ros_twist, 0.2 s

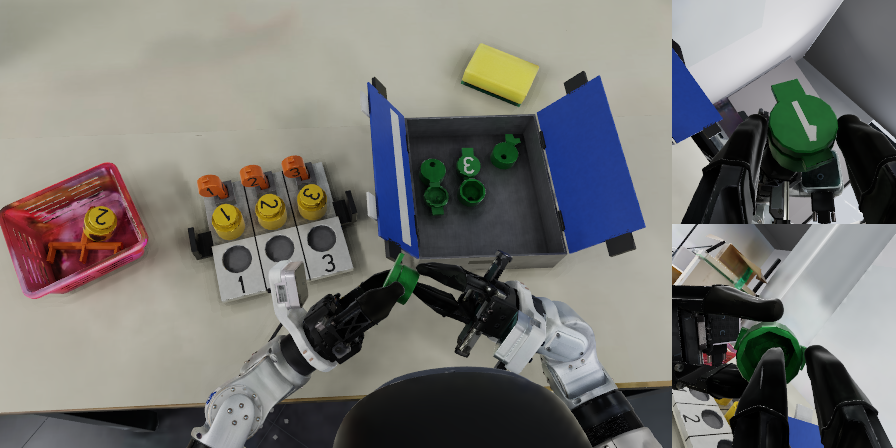R 240 -37 178, 27 88 38, 64 -47 62, 15. L 239 -7 172, 41 -76 50, -58 19 79, 36. Camera 76 54 682, 41 -2 -91, -4 -100 0

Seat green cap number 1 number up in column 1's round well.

right_twist: {linear: {x: -0.031, y: -0.070, z: -0.022}, angular: {x: 0.02, y: 0.05, z: -0.03}}
right_gripper: {position: 0.016}
left_twist: {linear: {x: 0.000, y: 0.000, z: 0.000}, angular: {x: 0.00, y: 0.00, z: 0.00}}
left_gripper: {position: 0.000}
